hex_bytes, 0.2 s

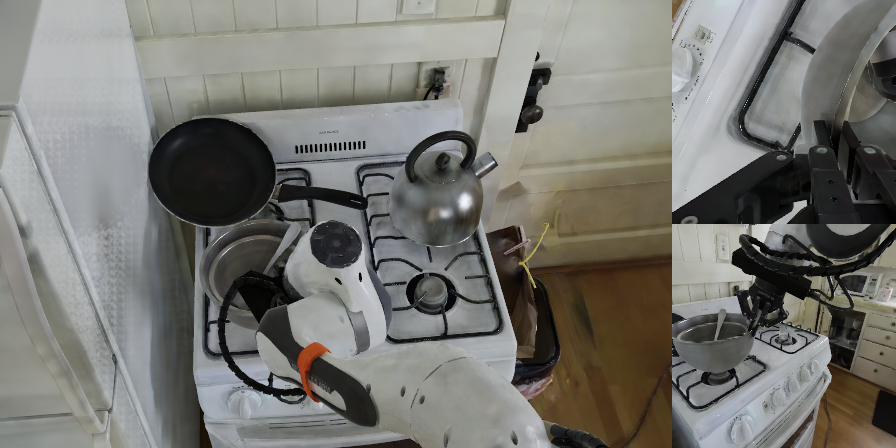R -77 1077 676, -23 93 30, -54 -38 75, 9. Camera 1220, 0 78 62, 100 0 0

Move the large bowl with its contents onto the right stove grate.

800800800800800800FFB
